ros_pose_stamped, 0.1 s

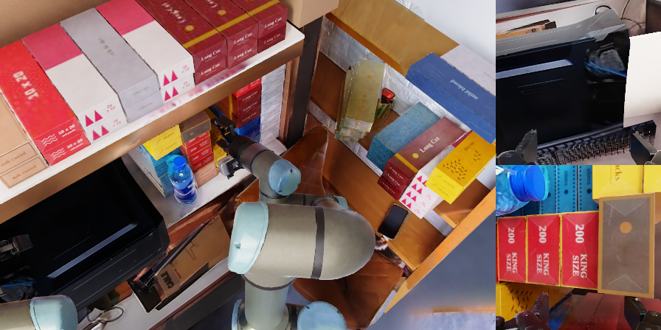R 586 -241 277, 92 22 -32, 32 7 95, 74. L 375 317 423, 47 2 -88, -1 100 2, 88. Camera -128 0 1235, 50 -24 -84, -43 -90 0
right_pose: {position: {x: 0.5864, y: -0.2407, z: 0.2766}, orientation: {x: 0.506, y: 0.637, z: 0.457, w: 0.360}}
right_gripper: {position: 0.0737}
left_pose: {position: {x: 0.3754, y: 0.3172, z: 0.4232}, orientation: {x: -0.001, y: 0.970, z: 0.008, w: 0.244}}
left_gripper: {position: 0.0876}

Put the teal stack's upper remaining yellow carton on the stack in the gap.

right_pose: {position: {x: 0.5594, y: -0.2384, z: 0.2880}, orientation: {x: 0.503, y: 0.635, z: 0.460, w: 0.365}}
right_gripper: {position: 0.0803}
